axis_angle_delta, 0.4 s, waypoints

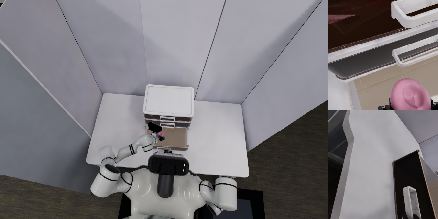R 280 11 61, 66 53 -53, 62 1 79, 12. L 371 73 134, 47 -15 -87, -29 -96 0, 55. Camera -93 18 1453, 46 2 -89, 10 -99 2

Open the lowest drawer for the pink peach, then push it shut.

right position: -0.6 -0.1 -0.1; rotation: -0.01 0.68 0.73 0.4; gripper: 0.0
left position: 0.3 -0.2 -0.1; rotation: 0.10 0.06 0.99 0.5; gripper: 5.2
